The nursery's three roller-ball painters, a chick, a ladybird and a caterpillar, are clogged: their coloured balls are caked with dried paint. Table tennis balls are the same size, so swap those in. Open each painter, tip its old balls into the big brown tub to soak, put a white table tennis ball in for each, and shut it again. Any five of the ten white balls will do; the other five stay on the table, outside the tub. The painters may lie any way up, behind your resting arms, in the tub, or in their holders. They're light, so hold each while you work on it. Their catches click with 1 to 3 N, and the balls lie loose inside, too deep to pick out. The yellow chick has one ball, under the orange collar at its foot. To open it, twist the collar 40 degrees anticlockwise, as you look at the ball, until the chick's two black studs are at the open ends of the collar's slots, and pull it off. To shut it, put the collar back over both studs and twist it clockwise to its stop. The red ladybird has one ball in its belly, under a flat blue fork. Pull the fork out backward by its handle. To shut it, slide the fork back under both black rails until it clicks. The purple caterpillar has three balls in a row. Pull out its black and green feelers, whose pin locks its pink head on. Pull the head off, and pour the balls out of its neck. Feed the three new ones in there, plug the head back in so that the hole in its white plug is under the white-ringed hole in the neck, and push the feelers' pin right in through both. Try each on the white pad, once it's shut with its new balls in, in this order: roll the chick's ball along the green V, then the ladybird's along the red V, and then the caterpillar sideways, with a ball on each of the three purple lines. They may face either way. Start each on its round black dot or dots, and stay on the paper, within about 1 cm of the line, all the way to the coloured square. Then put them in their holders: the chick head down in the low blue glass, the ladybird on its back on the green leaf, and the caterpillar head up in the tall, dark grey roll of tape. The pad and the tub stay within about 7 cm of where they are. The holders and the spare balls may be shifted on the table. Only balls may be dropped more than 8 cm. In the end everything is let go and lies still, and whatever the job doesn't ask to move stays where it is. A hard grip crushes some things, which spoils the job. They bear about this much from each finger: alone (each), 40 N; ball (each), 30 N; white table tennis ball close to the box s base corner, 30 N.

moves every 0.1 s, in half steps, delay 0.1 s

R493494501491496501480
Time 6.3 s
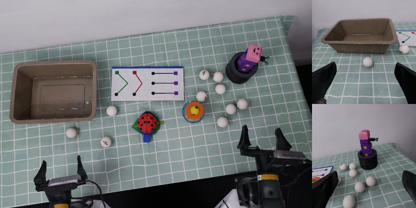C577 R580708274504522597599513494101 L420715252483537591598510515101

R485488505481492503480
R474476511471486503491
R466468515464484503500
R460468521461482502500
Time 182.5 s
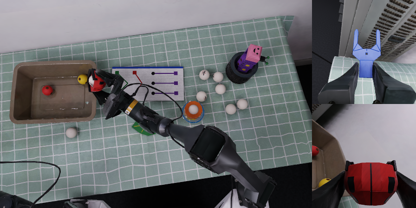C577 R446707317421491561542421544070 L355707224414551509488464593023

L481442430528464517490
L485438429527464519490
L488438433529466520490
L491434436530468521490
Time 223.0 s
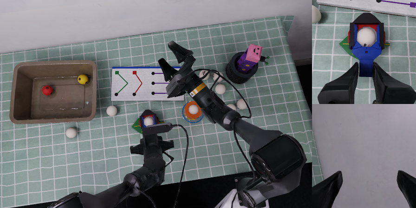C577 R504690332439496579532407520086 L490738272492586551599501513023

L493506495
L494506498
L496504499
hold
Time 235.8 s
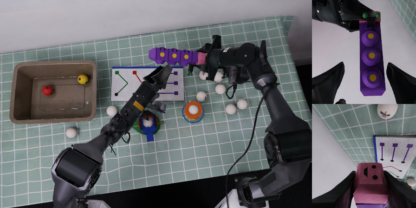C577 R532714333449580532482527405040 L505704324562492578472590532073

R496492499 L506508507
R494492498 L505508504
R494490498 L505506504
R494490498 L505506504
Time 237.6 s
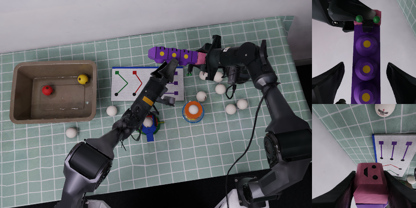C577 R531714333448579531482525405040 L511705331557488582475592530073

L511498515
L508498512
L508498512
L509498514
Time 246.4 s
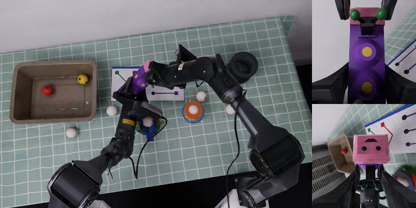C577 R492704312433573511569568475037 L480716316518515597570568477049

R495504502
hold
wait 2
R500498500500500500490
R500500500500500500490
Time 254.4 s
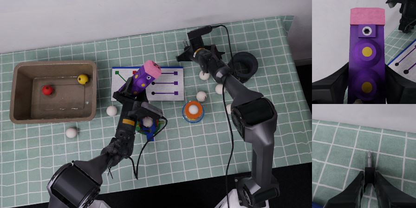C577 R530749360479581554594502533015 L480716316518515597570568477049

R505504509
R504502506
R500500504
hold
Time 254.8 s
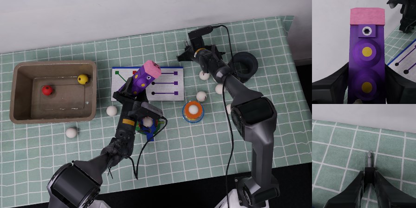C577 R531750361479581555594502533015 L480716316518515597570568477049

hold
hold
hold
R500498500500500500518
R500498500500500500518
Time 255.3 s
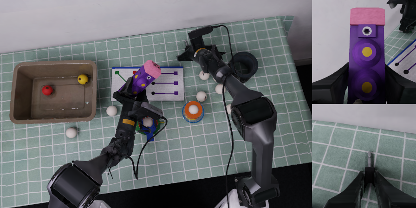C577 R531750361479581555594502533019 L480716316518515597570568477049

R500498500500500500512
hold
R506480485
R511460472
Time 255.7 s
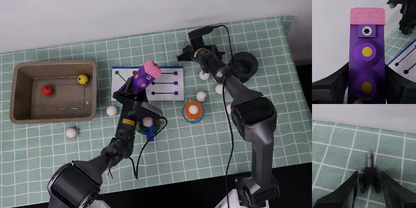C577 R531750361479581555594502533031 L480716316518515597570568477049

R507432451495504507500
R502414441491508512500
R488410433481514520500
R477414428474518528500
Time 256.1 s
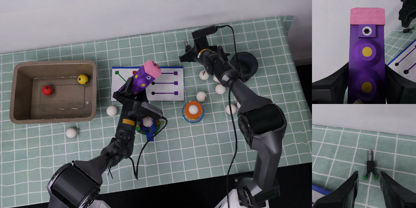C577 R532736354477581554595507530031 L480716316518515597570568477049

R466422424470520533500
R458424421469518535500
R454424421469516535500
R453422423468516537500
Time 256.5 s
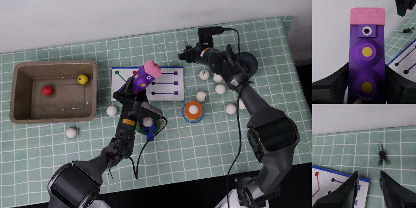C577 R527723344468583546595528516031 L480716316518515597570568477049

R454420426468516537500
R453414428471516536500
R453412430471516536500
R451412429471516536500
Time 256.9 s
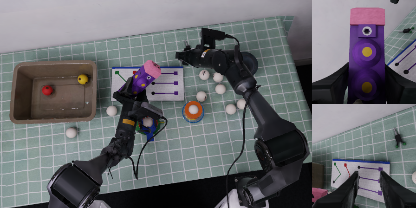C577 R520710334456582537588547500031 L480716316518515597570568477049

R452412427471516536500
R452414425471514536500
R449428432471512534500
R448446441474510528500
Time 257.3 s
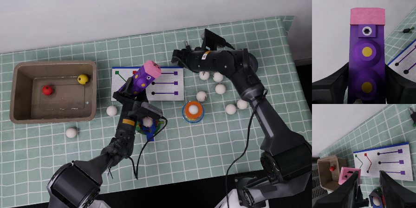C577 R513697324444577531577562484031 L480716316518515597570568477049

R453460451478508523500
R468474466485504516500
R474492479493500508500
R477506489496498505500
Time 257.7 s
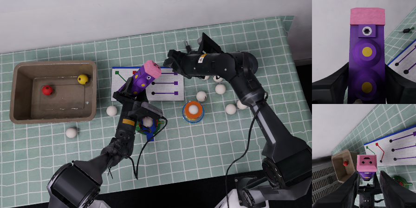C577 R507693320438574527570567475031 L480716316518515597570568477049

R476512495
R477516497
R481520499
R481518499
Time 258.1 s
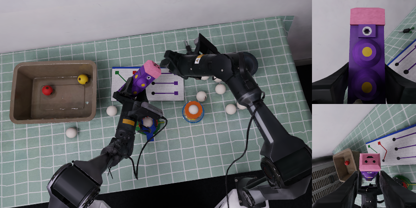C577 R504694320437573527569568476031 L480716316518515597570568477049

R482520497
R482520497
R486516497
R489512496
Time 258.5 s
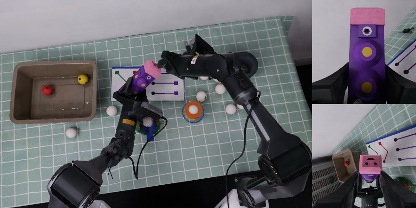C577 R502696321437573527569568476031 L480716316518515597570568477049

R491510494
R494508493
R494508493
R494506493
R496506494
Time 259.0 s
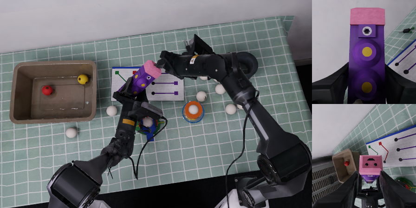C577 R502696320437573527569568476031 L480716316518515597570568477049

R498506495
R500506496
R501504498
hold
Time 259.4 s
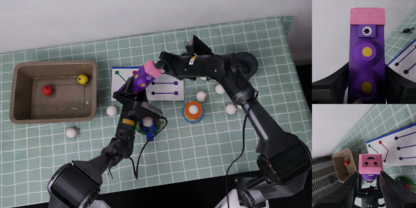C577 R502697320437573526569568475031 L480716316518515597570568477049

hold
hold
R490514504498500499539
R479528509498502499539
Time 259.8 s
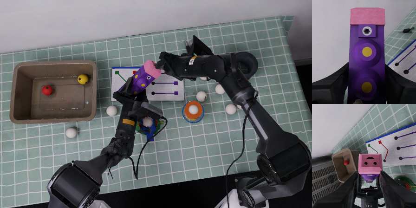C577 R501698320437574525569568475046 L480716316518515597570568477049

R471532512500502500524
R473528515
R478522513
R486512509
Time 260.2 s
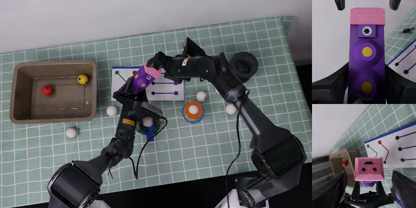C577 R497704321438574525569567474070 L480716316518515597570568477049

R488508508
R488506508
R486506507
R486506507
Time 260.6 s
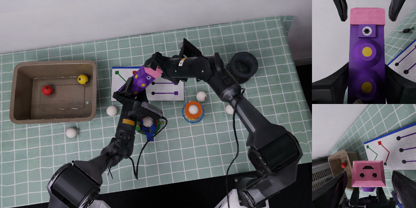C577 R495706322438574525570567474070 L480716316518515597570568477049

R486504509
R486502509
R490498509
R493492508
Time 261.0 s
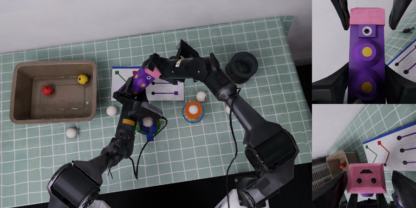C577 R494709322438575524570566473070 L480716316518515597570568477049

R494488509
R495486507
R495486507
R497488507
R498490506
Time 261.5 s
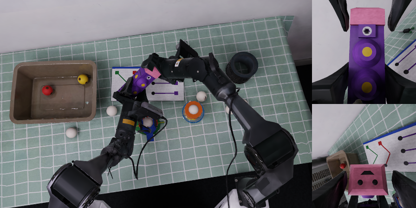C577 R493708323438574525569567474070 L480716316518515597570568477049

R499494504
hold
hold
hold
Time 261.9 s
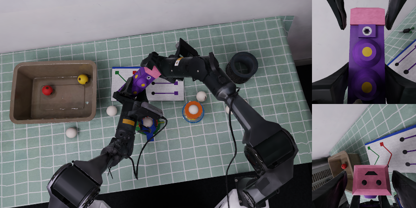C577 R493707323438574526569568474070 L480716316518515597570568477049

hold
R500500500500500500490
R500500500500500500490
R500500500500500500481
R500498500500500500481
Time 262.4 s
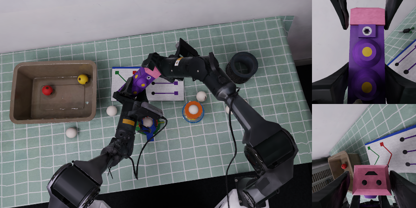C577 R493707323438574526569568474053 L480716316518515597570568477049

R500498500500500500481
R500500500500500500481
R500500500500500500490
R500500500500500500490
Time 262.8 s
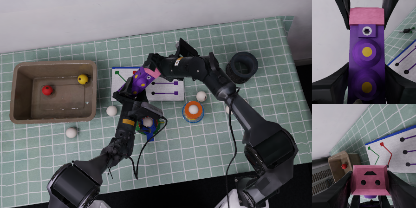C577 R493707323437574526569568474050 L480716316518515597570568477049

R507496505500500500490
R512492509
R520484514
R529476518
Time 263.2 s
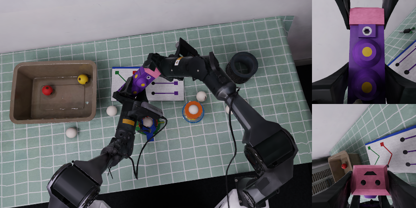C577 R494707324437574525569568475050 L480715316518514597570568477049

R538472524
R540470524
R528480516
R516492504
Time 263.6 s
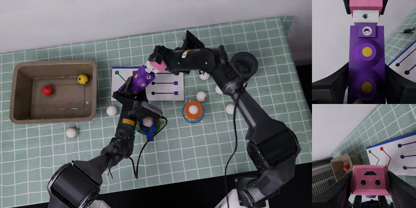C577 R499702328437573527569568475050 L480715316518514597570568477049

R506500496
R504502495
R503502497
R503502497
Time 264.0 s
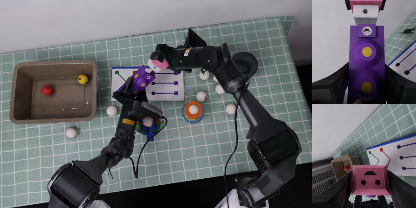C577 R499702328437573527569568475050 L480715316518514597570568477049

R503500497
hold
hold
hold
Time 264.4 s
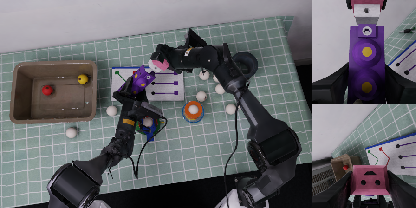C577 R500702328437574526569568475050 L480715316518514597570568477049

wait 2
R500504506505496498490
R500508511509492495490
R501516520516488491490
R502522529520484488490
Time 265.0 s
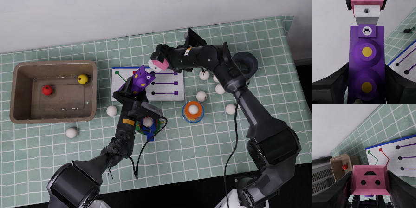C577 R499703329437574525571567480050 L480715316518514597570568477049

R501526535524482488490 L508494497497506497490
R504526538527482487490 L514488493495512491490
R505526541529480486490 L526480482491520486490
R505524541530480484490 L530472478488526482490
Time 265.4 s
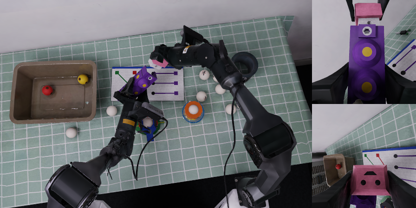C577 R499707333439574527576564496050 L482714315524517596570565471049

R505524541530480484490 L529466466481532482490
R505524541530480484490 L526464456477534482490
R505524541529480486490 L497462449473528492490
R506524539529480486490 L467462448470520499490
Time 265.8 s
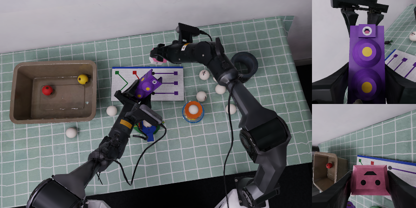C577 R500712339441575529580558515050 L486708309542524587569554452049

R505516530522486489490 L463476464477512504490
R502512527519490490490 L449482477484500509490
R500510526518490492490 L434484487487490512490
R502512529521488491490 L418480489488486515490
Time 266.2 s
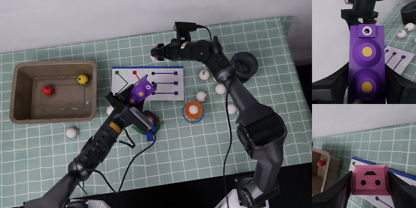C577 R500715342442575531581552527050 L478703304543535583565552444049

R503516529522486489490 L410478494490482513490
R503516529522488489490 L409480496492480514490
R503514529521488491490 L410480499494478515490
R502508522516492493490 L440486500496484509490
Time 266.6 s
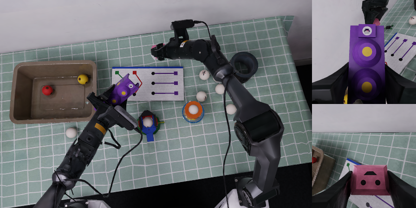C577 R500718346443575533581544539050 L464700303531542585566555449049

R502508522516492493490 L439484502498484510490
R503508525517492494490 L429478504497482512490
R502512527520490493490 L414472505499478513490
R502508522515494495490 L438476503499484508490
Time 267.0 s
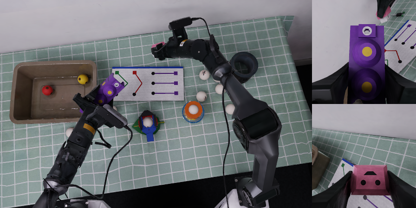C577 R501720348444575535579538548050 L452698303519546586567558454049

R502508522515492495490 L438478503498484510490
R501508524516492493490 L429478504497484514490
R502510529518490492490 L415476503495480517490
R502508522515494495490 L439482502497486512490
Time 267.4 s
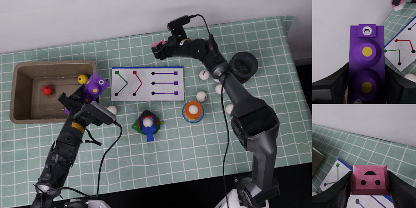C577 R501722351444574537577531555050 L441696303508549587566562458049

R502508522515492495490 L437486501495488513490
R503510525517490494490 L428490502490486515490
R502514527518490492490 L415490503486486518490
R503518529522488489490 L412504504481490520490
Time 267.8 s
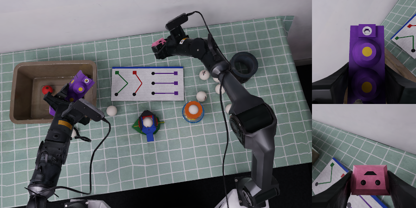C577 R501725354444573538574524562050 L429695303496554584563567460049

R505522532524486488490 L416520505474496522490
R504516527521488491490 L439526506476498516490
R503522529521488491490 L448542507473504515490
R505528532522488489490 L449554510469508518490
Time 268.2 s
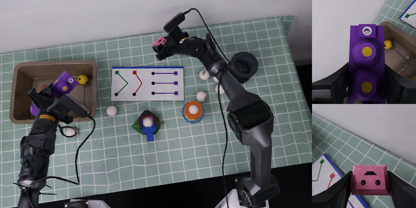C577 R501729357444573540569514571050 L418698303489564576556568452049

R505540532522488489490 L451570510464514520490
R504548527518492492490 L457578506461516517490
R503544519512496496490 L464578503463518513490
R504538512507500499490 L472570500468516511490
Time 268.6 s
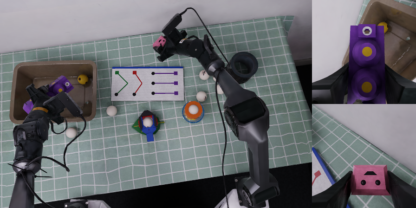C577 R501736361445571543564504577050 L410710304488577563542561433049

R504532506 L479558498473514509490
R506524502 L487536499483508504490
R506522500 L490530498486506503490
R506522500 L490528498486506503490
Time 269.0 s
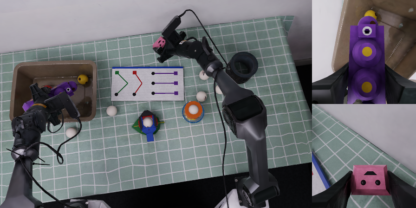C577 R501739362444570544564503577050 L408717303489583555535555424049

R506522500 L489530496486506503490
R506522500 L490528494488506504490
R506520500 L491524494488506502490
R506518500 L491524496488504502490
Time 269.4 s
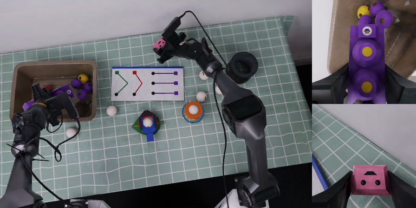C577 R501741362444570544564503577050 L407721303489586550531551420049

R506518500 L491524496488504502490
R506518500 L491524494488504502490
R506518500 L493520495491502501490
R505514498 L495514496494500500490
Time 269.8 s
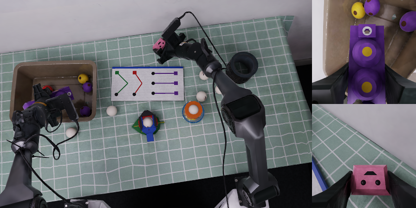C577 R501743362444570544564502577050 L406723302489588547529548417049

R505512498 L496508499
R507510499 L496506499
R504508500 L496506499
R504508500 L496508499
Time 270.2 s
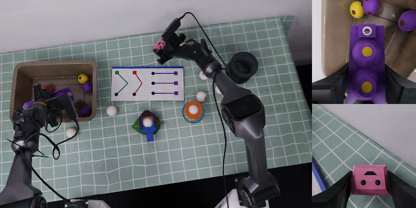C577 R501743362444570544564502577050 L406724302489588547529548417049

R504506500 L496506499
R503504499 L498504499
hold
hold
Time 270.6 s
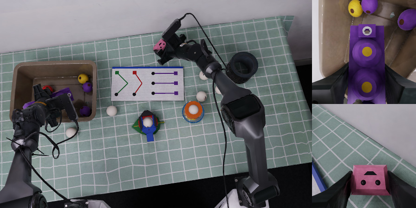C577 R502744362445571545565502576050 L406724302489588545529546416049

hold
R500500500500500500517 L523490501507496494490
R500500500500500500517 L549478502513492488490
R500500500500500500511 L572468503521488480490
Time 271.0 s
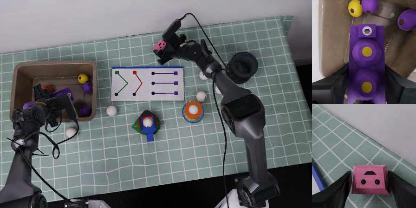C577 R502744362445571545565502576065 L408724302490588546531546417049

L586458506527486476490
L577460507526486478490
R510488491 L577464507525488475490
R520476482 L581464507526488474490
